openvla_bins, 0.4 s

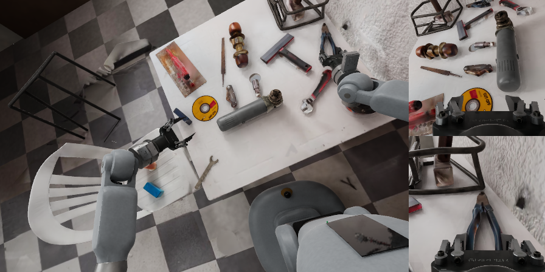R 516 -365 935, 10 -72 69, 97 -8 -22, 51. L -57 -39 843, 65 -45 62, 51 86 9, 67. Camera 947, -23 -21 -95

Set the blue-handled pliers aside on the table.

128 128 126 127 128 128 190 128 128 128 128 128 128 165
